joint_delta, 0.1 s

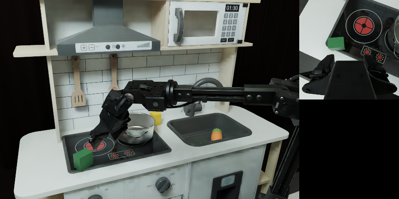R joints 46 -6 13 -16 53 32, 268 228 205, 51 20 -83, 35 -94 -1, 50. Camera -228 362 497, 84 -41 -36, -43 -90 2

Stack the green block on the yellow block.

R518541471479477515500
